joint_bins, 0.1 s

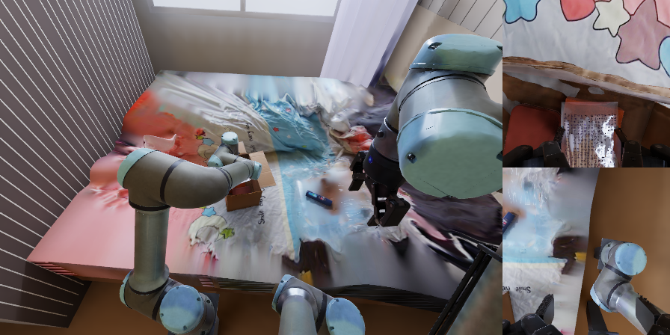R joints 68 -121 71 -41 -94 -120, 171 -189 593, -4 -7 -100, -99 -14 5, 87. L joints 72 -61 99 -128 -91 43, 621 173 60, -1 -1 -100, 87 49 -1, 53. Camera -87 53 987, 66 2 -75, 7 -100 3

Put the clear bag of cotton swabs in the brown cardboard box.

128 128 128 128 128 128 255 128 129 128 127 128 128 55
